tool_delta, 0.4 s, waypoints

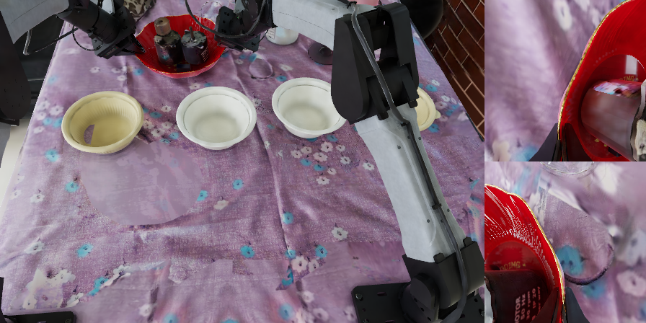R -28 512 683, -48 73 49, 87 48 12, 4. L -219 516 651, 44 81 39, 83 -53 16, 4. Camera 557, 3 83 56, 100 -4 0

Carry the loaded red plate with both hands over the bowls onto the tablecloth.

R498502502500499500496 L496496504500499500496
